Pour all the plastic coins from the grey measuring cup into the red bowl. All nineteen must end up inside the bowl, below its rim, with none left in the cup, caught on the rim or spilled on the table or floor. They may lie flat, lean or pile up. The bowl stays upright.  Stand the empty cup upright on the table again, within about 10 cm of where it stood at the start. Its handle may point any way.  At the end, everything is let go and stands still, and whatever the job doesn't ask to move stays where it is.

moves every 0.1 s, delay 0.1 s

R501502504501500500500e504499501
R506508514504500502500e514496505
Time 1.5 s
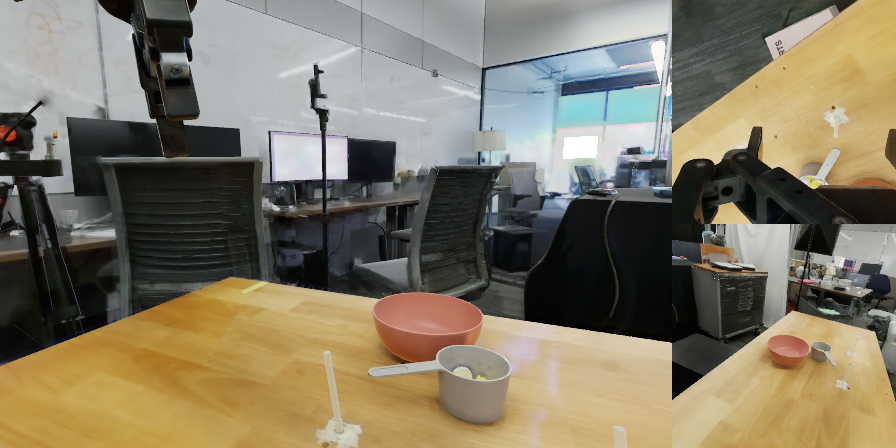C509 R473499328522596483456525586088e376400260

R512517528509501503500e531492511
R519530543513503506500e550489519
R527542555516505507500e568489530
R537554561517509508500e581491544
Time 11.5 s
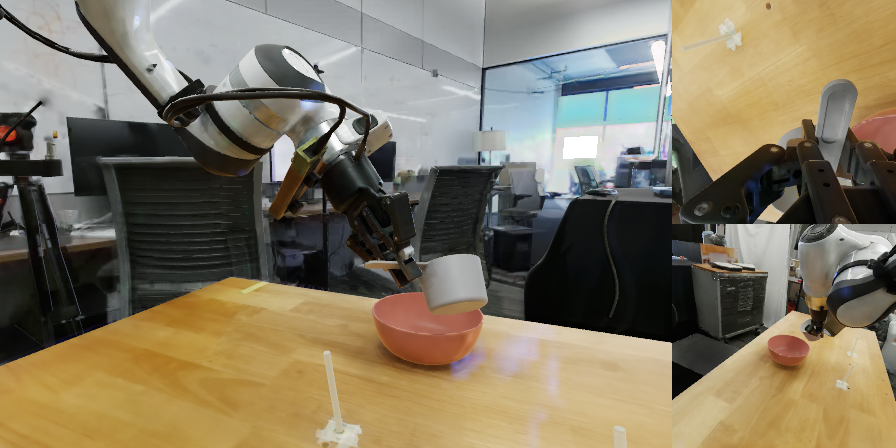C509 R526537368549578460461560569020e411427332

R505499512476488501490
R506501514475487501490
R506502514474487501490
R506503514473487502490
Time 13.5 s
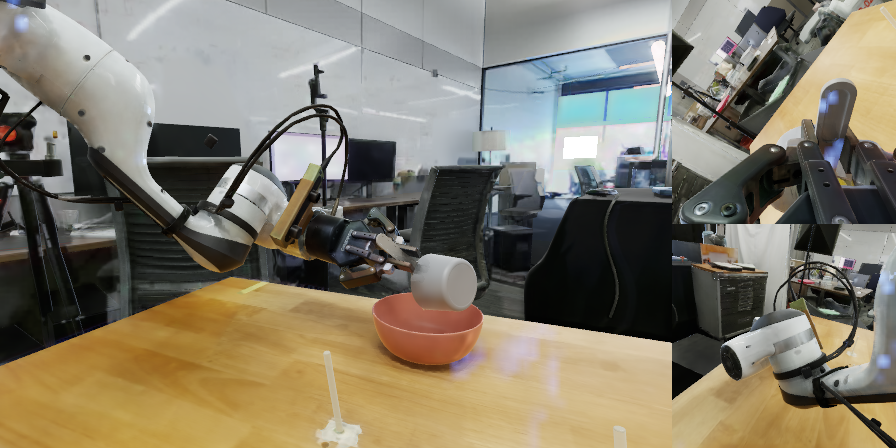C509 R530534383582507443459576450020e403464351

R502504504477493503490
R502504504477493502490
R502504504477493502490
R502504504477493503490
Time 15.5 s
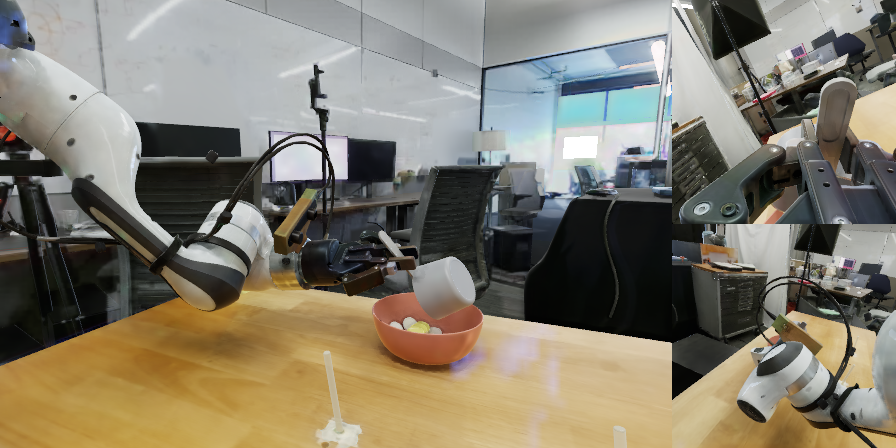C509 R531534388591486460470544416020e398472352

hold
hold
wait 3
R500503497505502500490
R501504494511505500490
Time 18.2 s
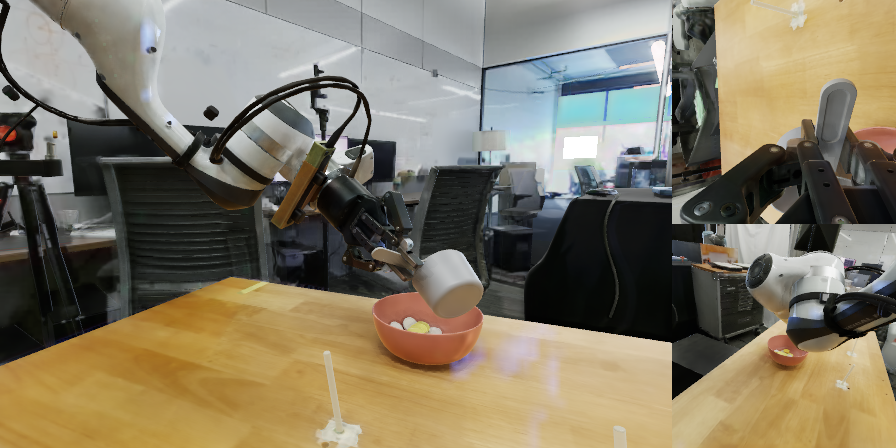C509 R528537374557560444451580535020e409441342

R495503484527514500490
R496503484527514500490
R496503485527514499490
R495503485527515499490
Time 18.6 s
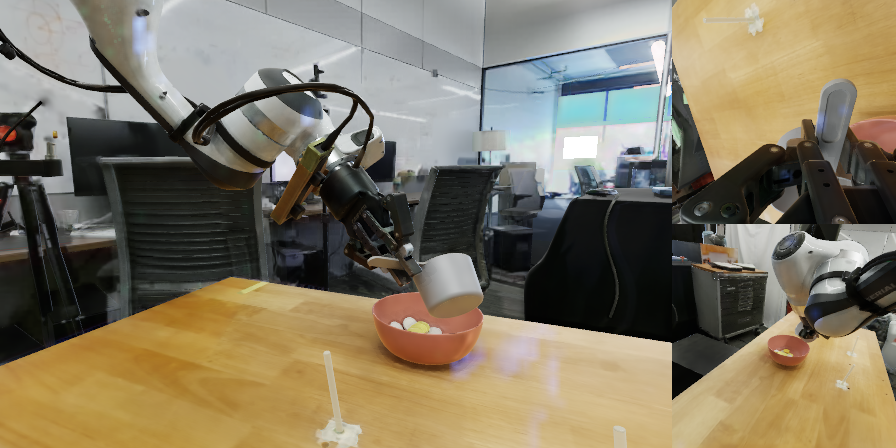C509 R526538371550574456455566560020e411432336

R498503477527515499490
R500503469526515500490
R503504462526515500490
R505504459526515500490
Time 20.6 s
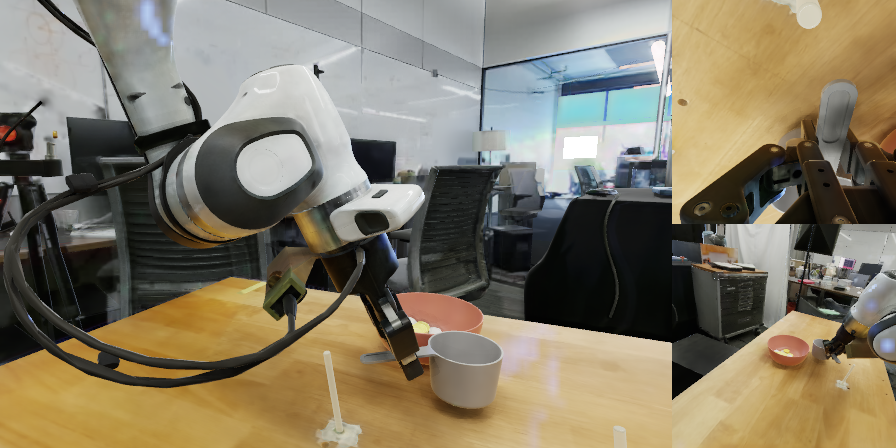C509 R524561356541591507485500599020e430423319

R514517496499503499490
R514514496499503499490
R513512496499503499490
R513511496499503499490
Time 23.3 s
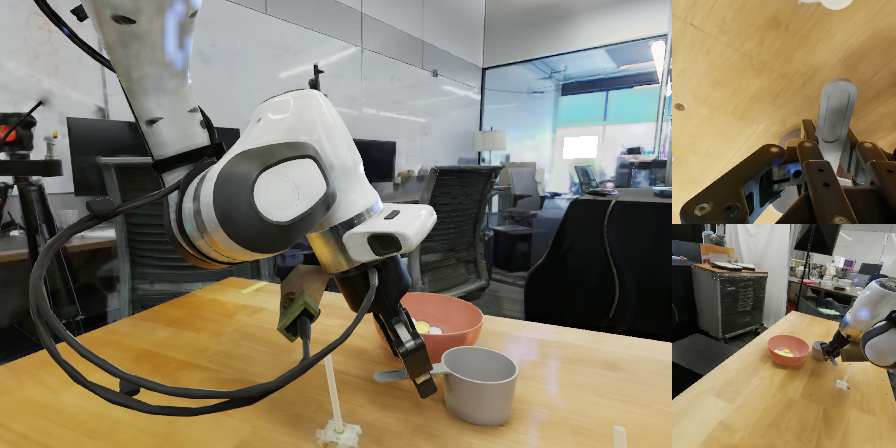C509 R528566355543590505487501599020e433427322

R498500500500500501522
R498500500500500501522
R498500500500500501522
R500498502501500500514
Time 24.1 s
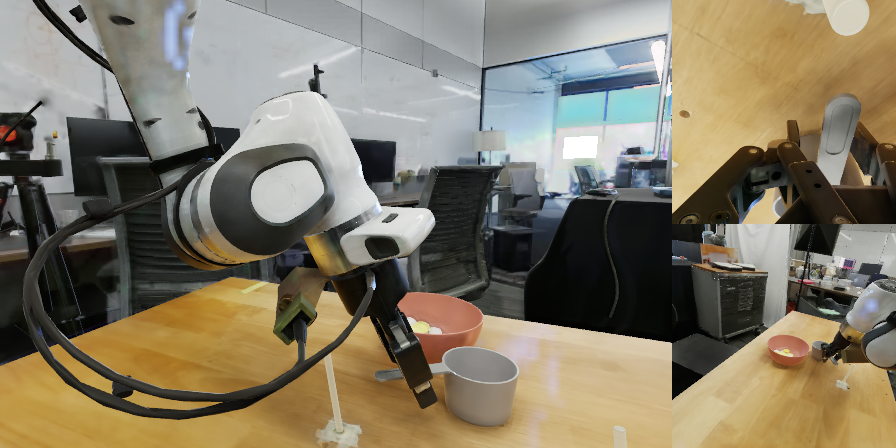C509 R527566354541591504487501599042e433427322

R502497503
R502498502
R502499501
hold
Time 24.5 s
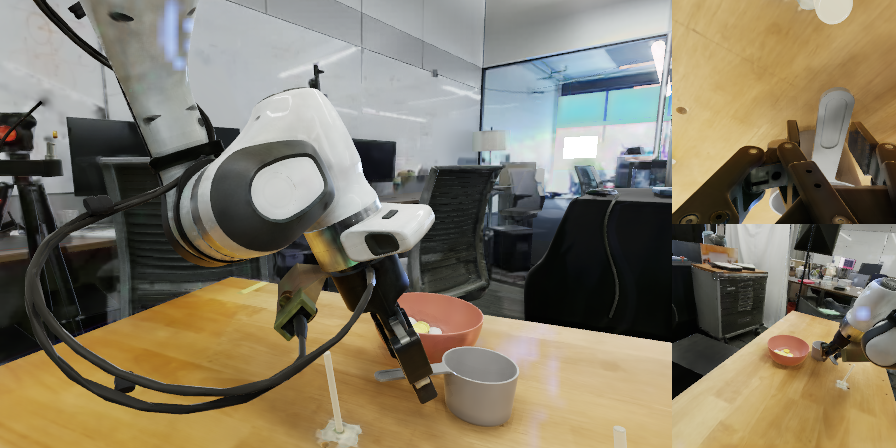C509 R527565355542591505487501599042e432427321

R500488500500500504513
R498476499499500508513
R496457498498500514511
R495440497497499518500
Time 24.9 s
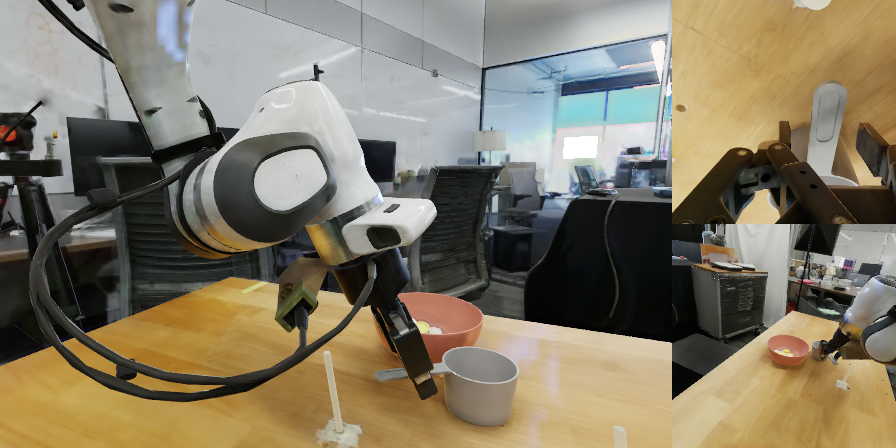C509 R527562356538593504488501599055e432423317

R495428496498499519515
R493423495498498519515
R493446495499498514513
R493471497499498509500
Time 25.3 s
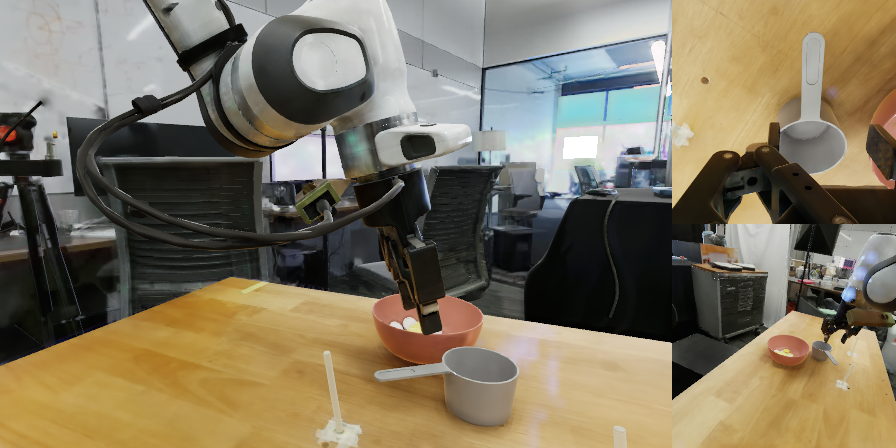C509 R527540355522598503488500599070e429414306

R493494498499499505500
R494508499498499504500
R496510499498499503500
R498510498498499503500
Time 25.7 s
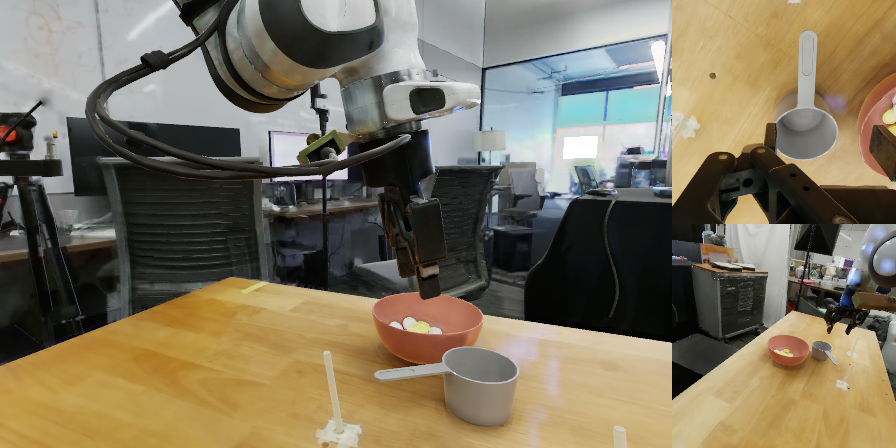C509 R525537355519598503487500599070e427411302

R500507498
R502504499
R503501501
R503499502
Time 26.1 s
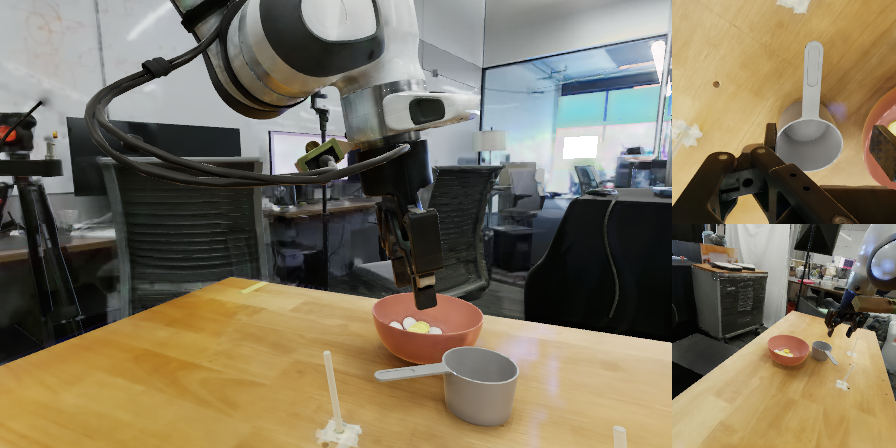C509 R525539354517598501487501599070e428411303

R502499502
hold
hold
hold
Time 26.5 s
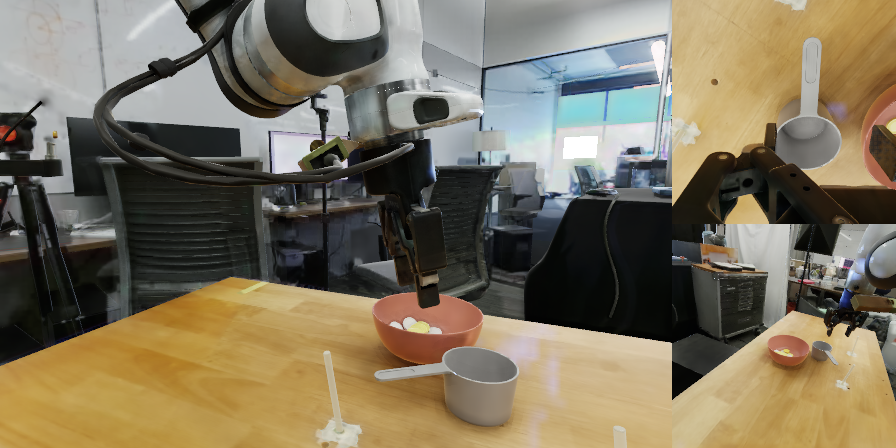C509 R525539355517599501487501599070e428412303

hold
hold
hold
hold
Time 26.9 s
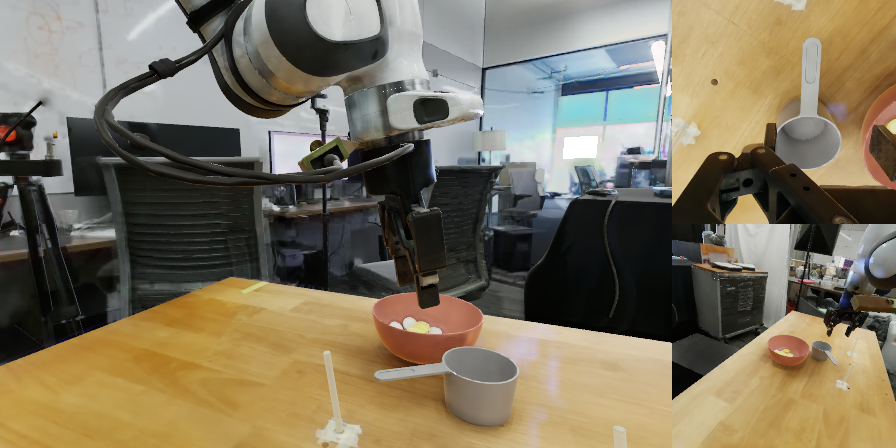C509 R525539355517599501487501599070e428412304

hold
hold
hold
hold
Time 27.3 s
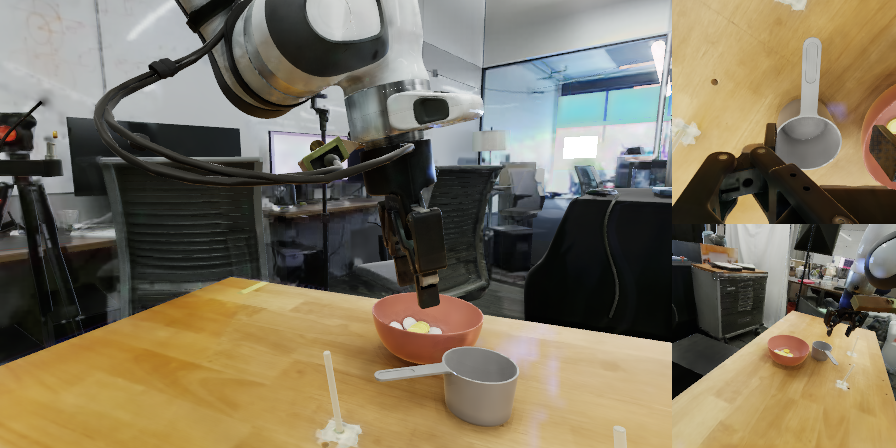C509 R525539355517599501487501599070e428412304

hold
hold
hold
hold
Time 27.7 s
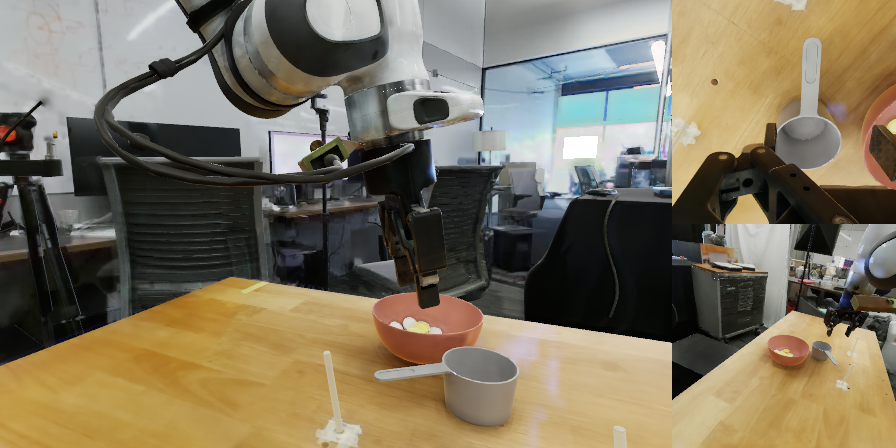C509 R525539355517599501487501599070e428412304

done
